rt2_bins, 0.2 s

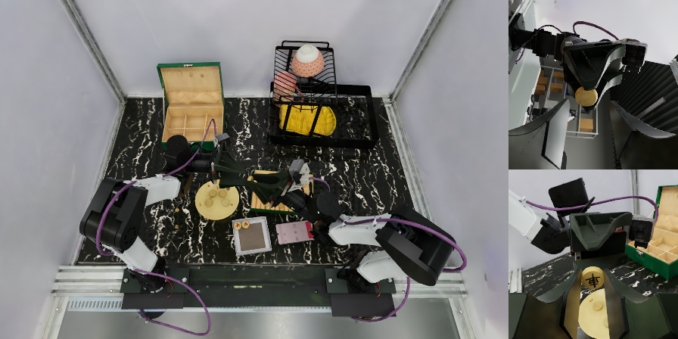R 221 10 241, 47 82 32, 88 -43 -20, 25. L 237 40 234, -10 -100 1, 23 -2 97, 44. Camera -163 -6 950, 51 1 -86, 0 -100 -1

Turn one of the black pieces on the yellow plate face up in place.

0 125 124 129 128 128 128 207 132 139 135 128 113 136 119
